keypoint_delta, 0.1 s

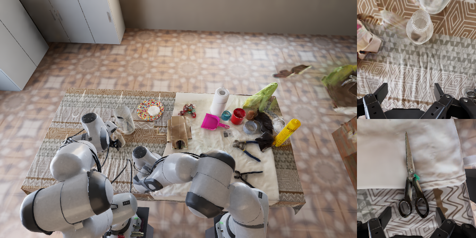R -176 1209 372, 0 100 0, -32 0 -95, 84. L -397 1082 479, 0 100 0, 100 0 8, 88. Camera 1229, 1 84 54, 100 -1 0

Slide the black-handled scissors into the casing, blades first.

R502511501498498498502500506 L500500500495500500504500500
